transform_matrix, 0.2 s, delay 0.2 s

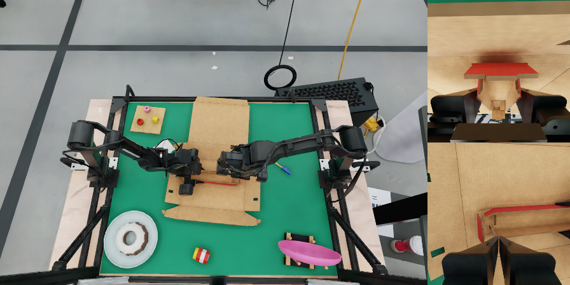R -11 -68 77, 2 23 -97, 9 97 23, 0. L 2 68 15, -6 -70 -71, 100 -9 1, 45. Camera -284 9 1012, 40 1 -91, 1 -100 -1
right matrix: -0.995 0.095 0.022 -0.011 0.097 0.969 0.229 -0.068 0.000 0.230 -0.973 0.077; gripper: 0.000
left matrix: 0.074 0.995 -0.059 0.002 0.704 -0.095 -0.704 0.068 -0.707 0.011 -0.707 0.015; gripper: 0.045

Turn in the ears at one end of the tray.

right matrix: -0.995 0.096 0.020 -0.009 0.098 0.975 0.198 -0.055 0.000 0.199 -0.980 0.063
left gripper: 0.040
